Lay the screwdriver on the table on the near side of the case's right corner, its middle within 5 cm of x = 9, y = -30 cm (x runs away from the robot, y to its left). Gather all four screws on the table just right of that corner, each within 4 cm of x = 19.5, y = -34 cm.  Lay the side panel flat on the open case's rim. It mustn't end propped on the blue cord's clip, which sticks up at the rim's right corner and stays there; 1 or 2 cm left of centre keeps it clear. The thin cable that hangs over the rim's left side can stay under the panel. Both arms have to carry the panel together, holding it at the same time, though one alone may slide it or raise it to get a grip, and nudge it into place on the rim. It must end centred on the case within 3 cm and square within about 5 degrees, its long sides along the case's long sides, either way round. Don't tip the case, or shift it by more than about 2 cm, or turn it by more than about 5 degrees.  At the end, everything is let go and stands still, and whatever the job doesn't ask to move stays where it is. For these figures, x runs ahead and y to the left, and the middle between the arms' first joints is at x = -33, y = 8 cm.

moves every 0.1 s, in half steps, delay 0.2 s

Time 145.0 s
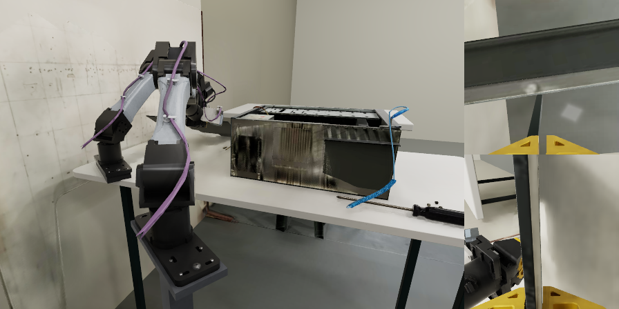C518 R473548520528549583482587454004 L465569564511596525587503451000

R501508496494496500497 L487418523545528494500
R500508494494496500497 L486406525549532493514
R500508494494496500497 L488394529555536492507
R501508496494496500497 L493406526548530491505
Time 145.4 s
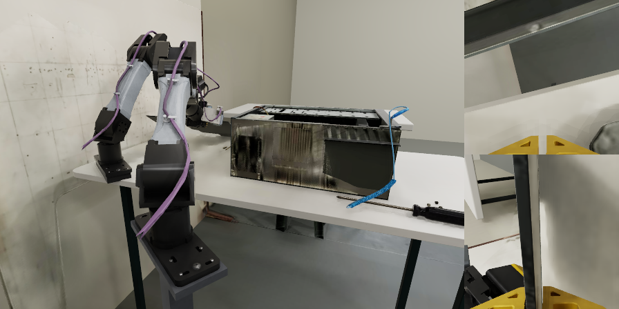C518 R473548520528549583482587454004 L460564559512594531580509441001

R501508496494496500497 L490396523550534491504
R501508496494496500497 L491392522553538491507
R500508494494496500497 L494410516545532492500
R500508494494496500497 L491400513548536491509
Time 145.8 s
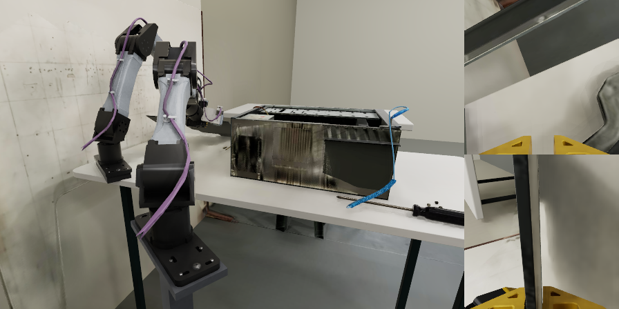C518 R473548520527549583482587454004 L454557555516591539570517430009

R500508494494496500497 L489396512552538493509
R500508494494498500497 L492408509546534493505
R500508494494498500497 L491400508548536494509
R500508494494498500497 L490396505549538496509
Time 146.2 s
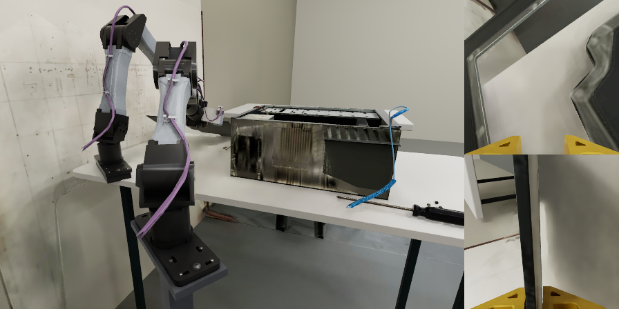C518 R474548520527549583482587454004 L447550547522587545556526421019

R500508494494498500497 L490410502544534496505
R500508494494498500497 L486406495546536496508
R498508496494498500497 L484408491549540498508
R498508496494498500497 L487418491545536497505
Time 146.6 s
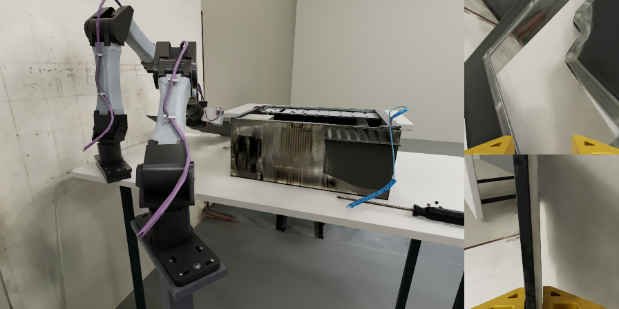C518 R474548520527549583482587454004 L443544543527583549544535417029

R498508496494498500497 L484414488548538497509
R497508495 L482416484551542497509
R497508495 L487426488545536497505
R497508495 L486428482549538498509
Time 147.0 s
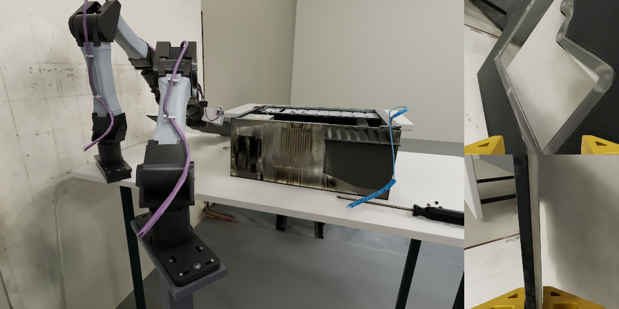C518 R474548520527549583482587454004 L436539534534577553529546416043

R497508495 L486434477552544501509
R497508495 L490444484545536500505
R497508495 L489450482551538502506
R497508495 L490460478553540507505
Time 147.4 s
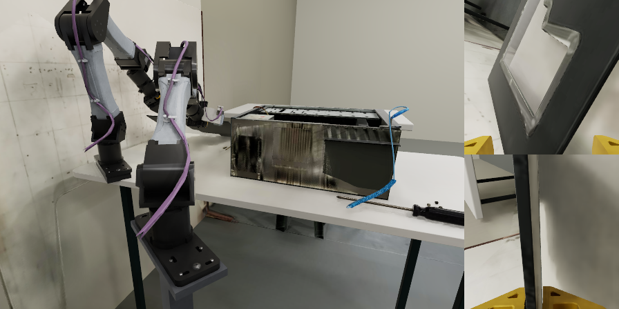C518 R474548520527549583482587454004 L430536527540572556517555418051

R498508496 L492466485547532504500
R498508496 L496470499550532507500
R498506496 L501474511553532507500
R498508496 L496484510552530508500
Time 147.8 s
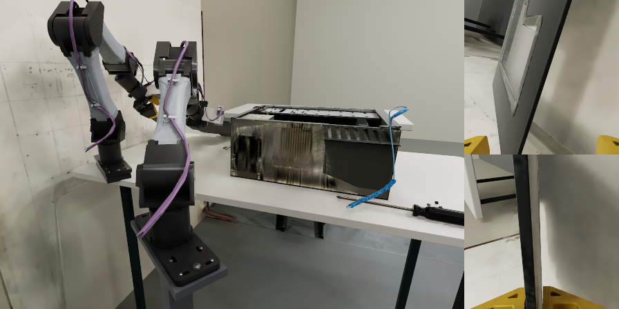C518 R474548520527550583482587454004 L426538519545568558504564423056

R498508496 L501470517546524506500
R498508496 L505458531547522504500
R498508496 L507458538547520501500
R498508496 L505466537544518501500
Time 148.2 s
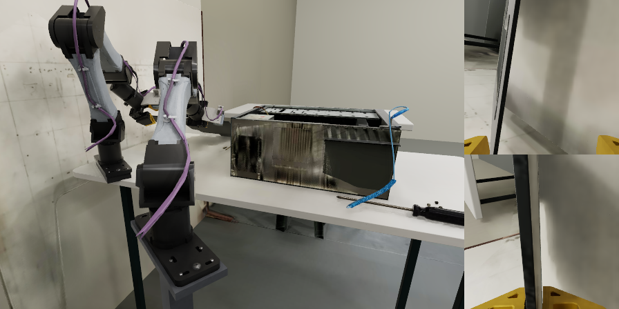C518 R474548520527550583482587454004 L425544516549564559492571430056

R498506496 L505470534540516500500
R498506496 L504470535538516499500
R498506496 L504472535535514499500
R498506496 L504472535535514499500
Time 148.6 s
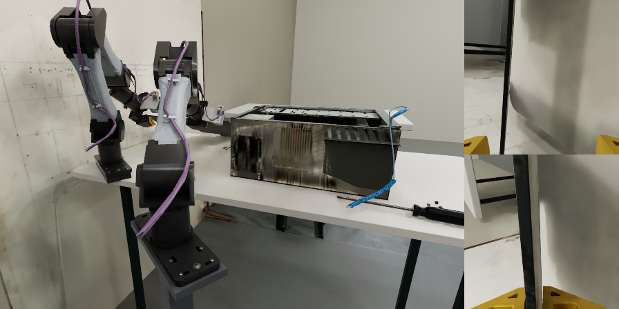C518 R474548520527550583482587454004 L425546517551559562487577438056

R498506496 L505470534534512501500
R498506496 L503464532531510498500
R498506496 L503460530528508498500
R498506496 L503458530524506497500
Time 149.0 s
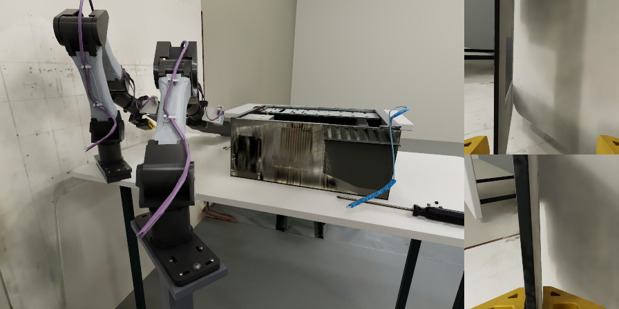C518 R474548520527550583482587454004 L425548518553557563484580442056

R498506496 L503460527522506496500
R500506497 L504462525521506497500
R500506497 L504462525521506497500
R500506497 L504462525521504497500
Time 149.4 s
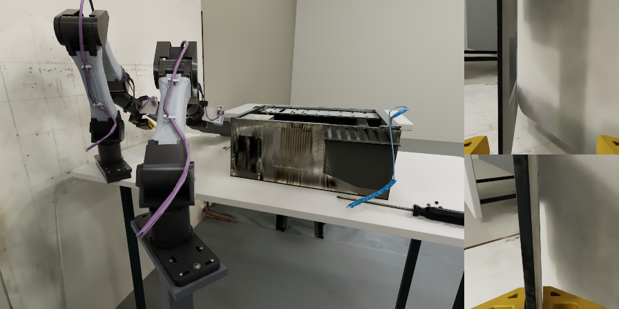C518 R474548520527550583482587454004 L424547518553556564483581444056

R500506497 L504462525520504496500
R500506497 L504462525520504496500
R500506497 L504462525520504496500
R500506497 L504462525520504496500
R500506497 L504462525520504496500
R500506497 L504462525520504496500
R500506497 L504462525520504496500
R500504497 L503464524520504496500
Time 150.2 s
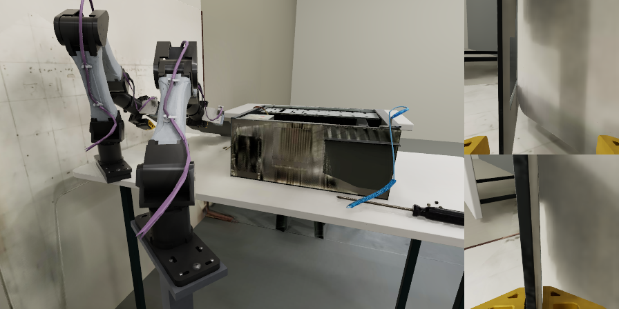C518 R474548520527550583482587454004 L425547518554555564483581444056

R500506497 L501470523515502498500
R500506497 L500476518513502498500
R500504497 L498482514508500499500
R500506497 L498482514508500499500
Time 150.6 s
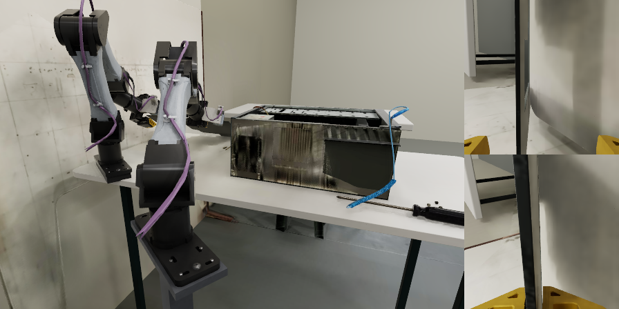C518 R474548520527550583482587454004 L425545520555552565483584448056

R501504496 L497482513508500499500
R501504496 L497482513508500499500
R500506497 L497484513508500499500
R500504497 L498484514508500499500
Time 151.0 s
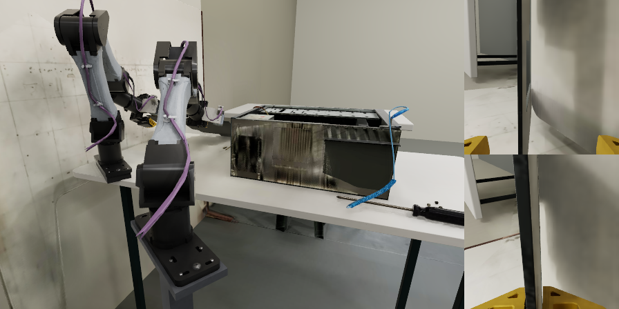C518 R474548520527550582482587454004 L425545520556551565483584449056

R500504497 L497484513507500501500
R500504497 L498484511507498501500
R501506496 L498484511507498501500
R503504497 L506490535507498501500
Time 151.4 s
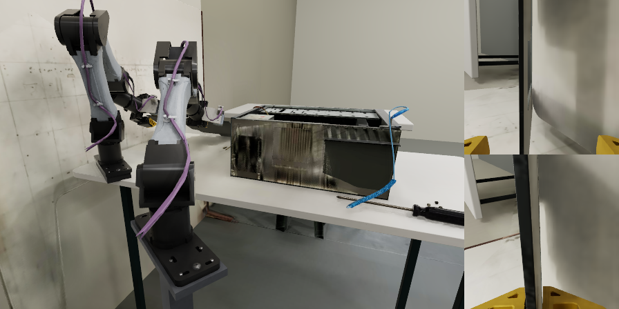C518 R474548520527550582482587454004 L425545520556551565483584449056

R500506497 L515494556506498502500
R500504497 L512492556507496504500
R500504497 L507486562512494505500
R500504497 L500480564514492505500
R500504497 L500486564513492503500
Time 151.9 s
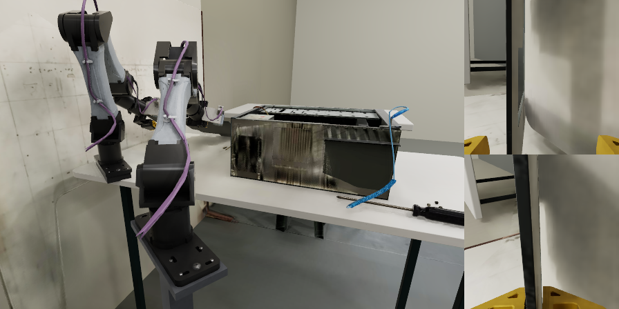C518 R474548520527550582482587454004 L428548523558552563482583447056

R500504497 L499484552513492503500
R503504497 L497482548513492503500
R500504497 L497480546513492503500
R500504497 L499484547512492505500
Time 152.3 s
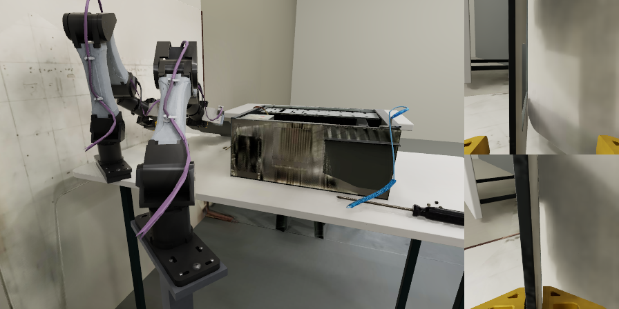C518 R474548520527550582482587453004 L429550528557552563482583448056

R500504497 L499484544512492505500
R500504497 L499484544510492504500
R500504497 L497484546511492502500
R500504497 L497484543511492502500
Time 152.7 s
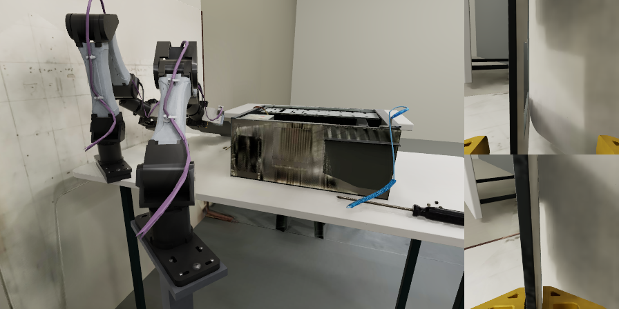C518 R474548520527550582482587453004 L430551530557552564482583448056

R503504497 L497482537510494504460
R503504497 L495478533510494504460
R500504497 L495476530510494504461
R500504497 L494488522506492502482
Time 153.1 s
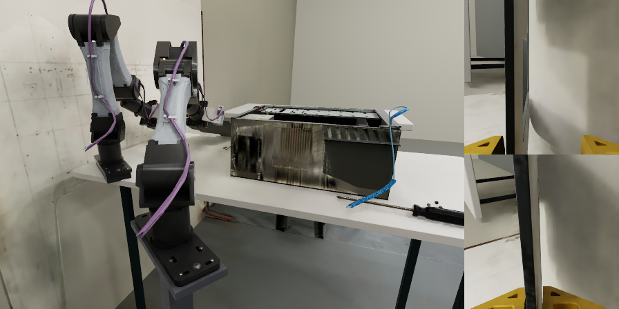C518 R474548520527550582482587453004 L430551532557551564482584449028

R500504497 L492496515502492504495
R500506497 L492498515500492503500
R500506497 L492498515500492503500
R500506497 L492500515500492503500
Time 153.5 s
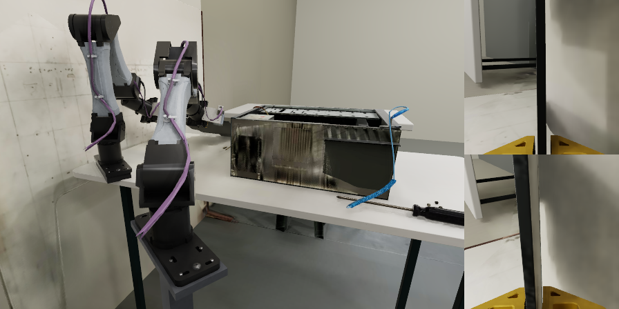C518 R474548520527550583482587454004 L431549534558549566482586452004

R500504497 L491500513500492503496
R500506497 L492498515500492503496
R500504497 L492500515500492503496
R500506497 L492498515500492503496
R500506497 L492498515500492503496
R500506497 L491498513500492503496
R500506497 L491498513500492503496
R500504497 L492500515500492503496
R500506497 L492500515500492503496
R500504497 L492498515500492503496
R500504497 L492498515500492503496
R500506497 L491498513500492503496
R500506497 L491498513500492503496
R500506497 L492498515500492503496
R500506497 L492498515500492503496
R500504497 L491498513500492503496
R500506497 L492498515500492503496
R500506497 L492500515500492503496
R501506499 L491500513500492503496
R501504499 L491498513500492503496
R500504497 L492498515500492503496
R500504497 L492498515500492503496
R500504497 L491500513500492503496
R500506497 L491500513500492503496
R500504497 L492498515500492503496
R502486504504502498497 L498484514506496500496
R504466511511504496497 L507468514512502495496
R509444508518504495497 L511446512519504490496
R517424507526504491497 L515426513526504488496
R524398500533504489497 L524400503536502486496
R528376495542500486497 L529374494543500485496
R536350489550496486497 L536348484551494484496
R529358504550496486497 L530356497550496486496
R531342504557494487497 L531338495556492485496
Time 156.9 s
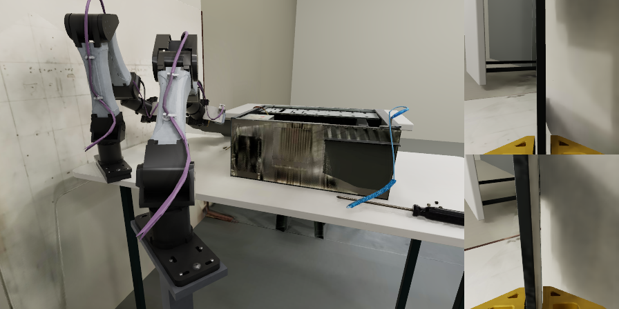C518 R476546515527549583483587454004 L433547530559546566484587454004

R522360514553496488497 L522356509552496487496
R530346497556496485497 L529346491556494485496
R534326485560494481497 L535330478560494481496
R529338488556496482497 L530342484556494482496
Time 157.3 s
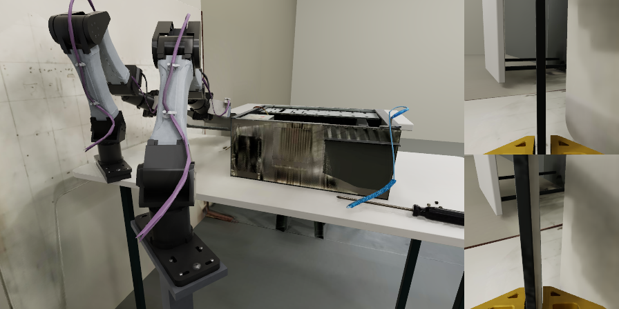C518 R480537512526540588486592462004 L437538525558539572486591462004

R517350505551496484497 L517356502551496484496
R520344496553500483497 L521352497553498483496
R532332472555502480497 L535340478555500480496
R528334477555502480497 L533344481555500480496
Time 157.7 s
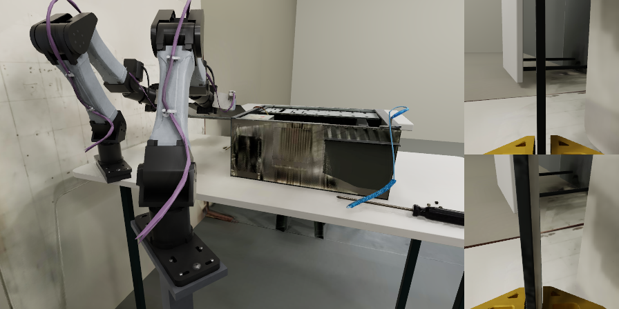C518 R484531507526534591489594468004 L440532520558533575489594467004

R515340495553500480497 L518352497553498480496
R519344490551500478497 L520358496551498478496
R532344472552502477497 L533356481552500477496
R527344476551502478497 L530358484552500477496
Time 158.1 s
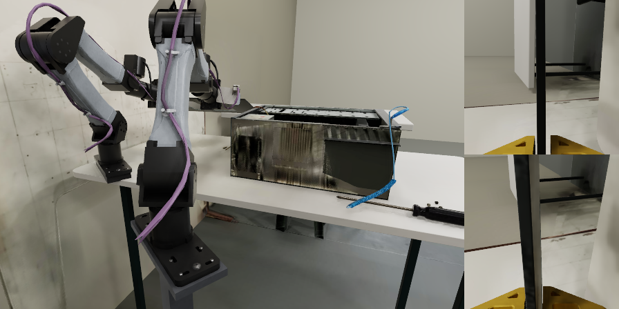C518 R488525502528528592492596473004 L444526516560528575492596472004

R512348492551500478497 L514362496551498478496
R514348493551500478497 L511362496551496478496
R531346474551500476497 L530360481551498476496
R525346477550500477497 L526362483551498476496
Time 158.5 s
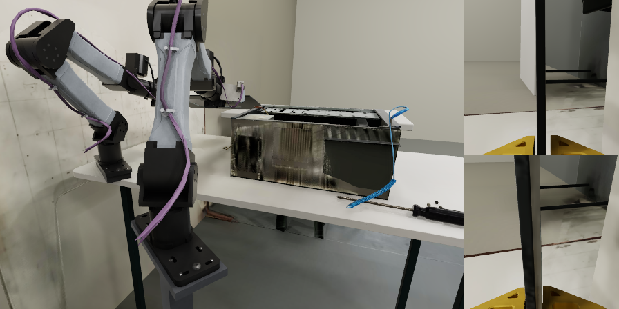C518 R492521498531526592494597475004 L449524512562524575494596474004

R511350488547498477497 L514366493548496476496
R517348483548498476497 L518366486549494474496
R518356486548498479497 L516370488550494477496
R521348476549498474497 L523366480551496473496
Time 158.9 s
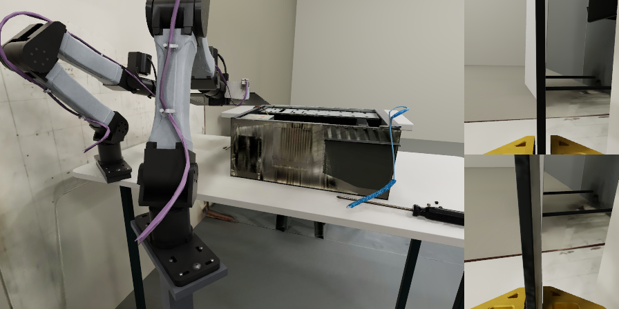C518 R496519494533523592496597477004 L453522509564522574495597476004

R512348487549498474497 L509366492549494474496
R505352494550496477497 L501368499549492474496
R499354501550496477497 L496368504550492477496
R499354504548496479497 L493368505550492477496
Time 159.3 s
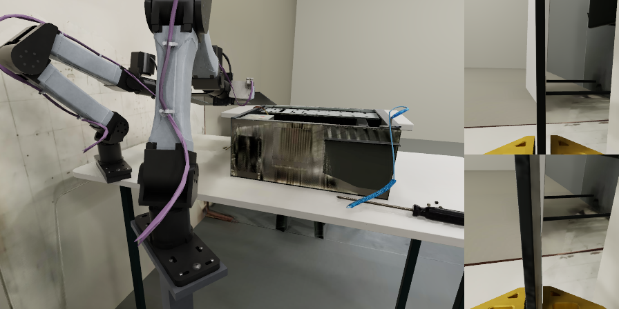C518 R500518490534523591496597477004 L457522506565521573496597476004

R496356504548496479497 L493370505548494476496
R516350482549498474497 L515368486551496473496
R516350482549498474497 L515368486549496474496
R509350487548498476497 L511368491549494474496
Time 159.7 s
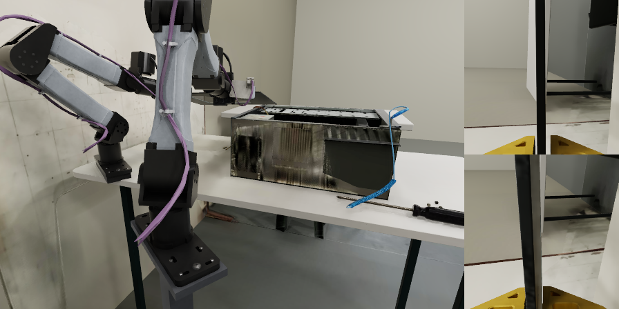C518 R501518490534522591497597478004 L458521505565520573496597477004

R499348501549496474497 L497366503549492474496
R496350504548496476497 L492368506549492474496
R496352504548496476497 L492368506549492474496
R496352504548496476497 L493368505549492474496
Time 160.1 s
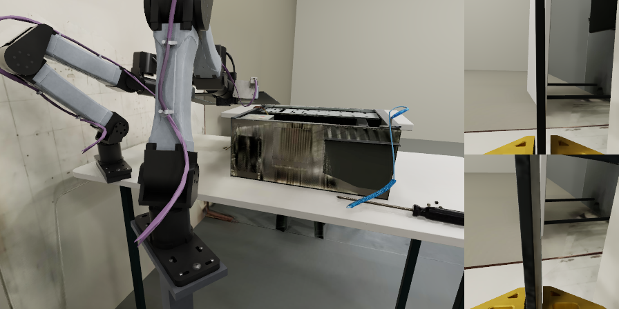C518 R503518487535522591497597478004 L460521503566520573496597477004

R496352504548496476497 L492368506549492474496
R496352504548496476497 L492370506549492474496
R495354503548496476497 L492370506548494476496
R514352481547498474497 L513368485549494471496
R529356467547500474497 L528372474548496473496
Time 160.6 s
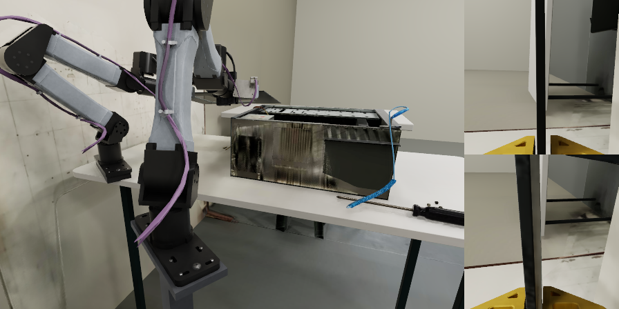C518 R503517487535521591498598479004 L460521503566519573497597478004

R541364448545502476497 L541378459548498473496
R544374441545504476497 L544384456547498474496
R539384444543502479497 L541392459544498477496
R536392441541502480497 L540396458543498479496
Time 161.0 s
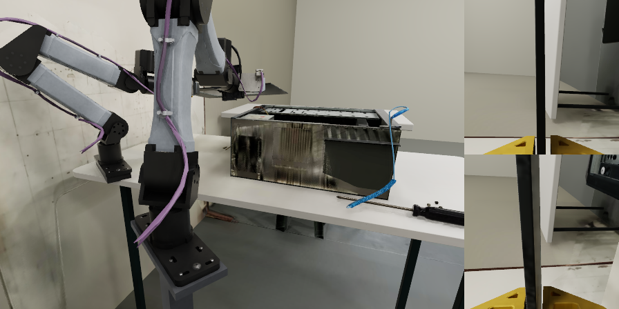C518 R510510479539514591503598483004 L468516497569511572502598483004

R536394438543504482497 L538398457543500479496
R532396440543504482497 L536398457541500480496
R527400436541504483497 L534398453540500482496
R528402432541502483497 L532398448540498482496
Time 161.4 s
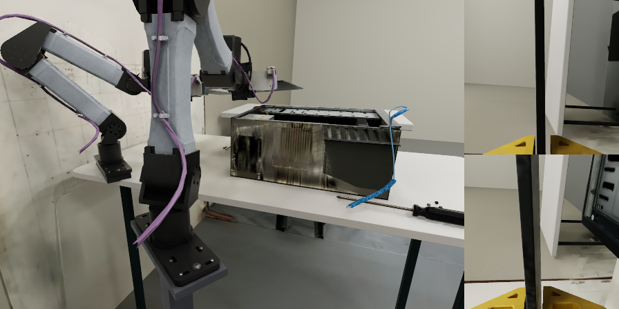C518 R518509468545511589504599485004 L477515488573507568504599485004

R526402435539502483497 L531398450539498483496
R523408435537500485497 L529402446536496484496
R521412433534498485497 L528406442533496487496
R520418435533498487497 L525410442532494488496
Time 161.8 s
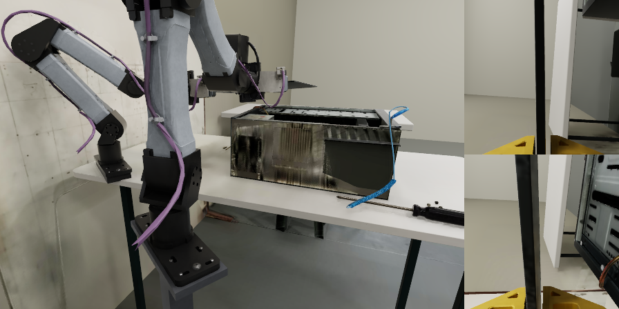C518 R523508457549509587505599488004 L483514479576504565505599489004

R519428434529494488497 L522422436528492490496
R517440435526492488497 L520432432524488491496
R513448442524490491497 L515440438522486493496
R512460447522488493497 L512450438518484495496
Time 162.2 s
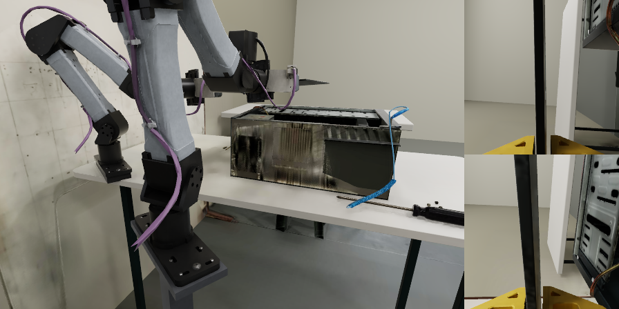C518 R528507444550507586505599490004 L489513467577501563505600492004

R514472448521484494497 L510460437517482496496
R508472464520486496497 L505460451515482498496
R511484467521484497497 L507470453516480500496
R512492468523482499497 L506476454516478500495
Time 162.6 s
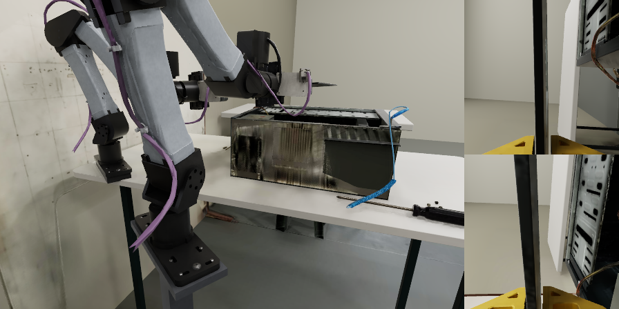C518 R532510434548507588504599490004 L492515456576500565505600494005

R507488477521484497497 L505474464514482502495
R506498484521484500497 L505480470513480503495
R508500491521484500497 L501482477513480503495
R505502494521482500497 L504486477513480503495
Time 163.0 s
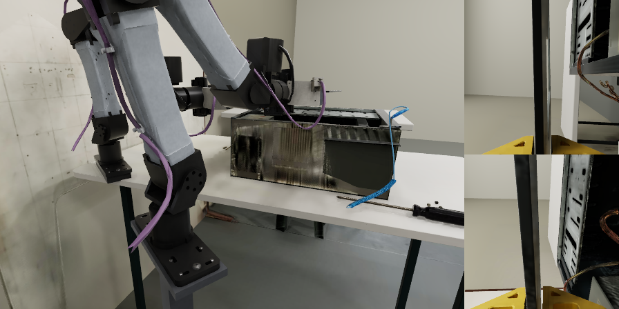C518 R535513428545506589503600492004 L494517449574499568505600497005

R500496500514486502497 L501482487503484505495
R494484510506488502497 L494476500496486507495
R491482513500490503497 L492476506491486508495
R494478516499492501497 L492478509488488508495
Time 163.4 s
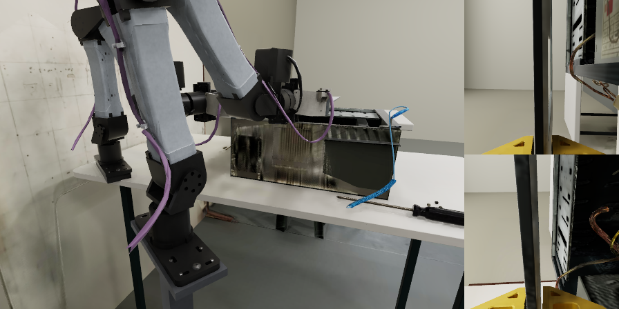C518 R537517426541506591499600493004 L495520445571499571502600499005

R495476517497492500497 L494478510486488507495
R495474517497492497497 L494480510488488505495
R495476514501492496497 L493482507492490503495
R494486513501494499497 L495490506495494503495
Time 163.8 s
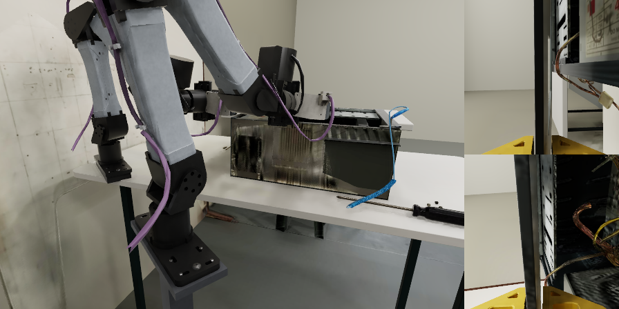C518 R537520426540514591493599487004 L495521445570508571497600492005

R495496512 L495494506498494506496
R494502510500496503497 L495498506499496507496
R495510509500496506497 L495500506501496508496
R495512509499498507497 L496502504501498508496
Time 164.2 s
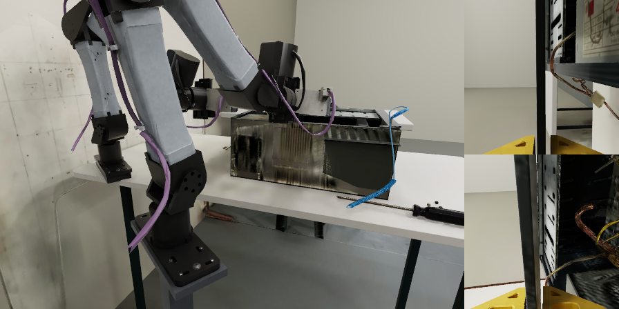C518 R537519426540515591495599486004 L495521445569512571496599487004

R495510509500498506497 L495502506502496507496
R495510509 L495502506500496506496
R495508509 L495502506
R495510509 L495502506
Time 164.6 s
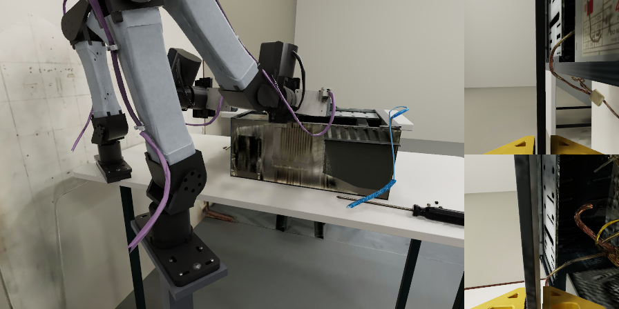C518 R537519426540515591494599486004 L495520445569514571495599486004

R495510509 L495502506
R495510509 L495502506
R495510509 L495502506
R495510509 L496504504
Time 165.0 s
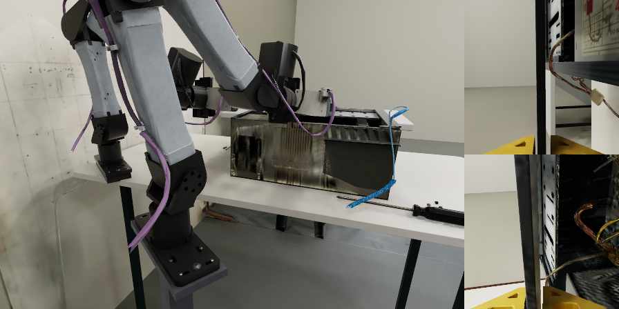C518 R537519426540515591494599486004 L495520445568514572494599486004

R495510509 L496504504
R496510507 L499504504
R496510507 L499504504
R498510506 L499504504
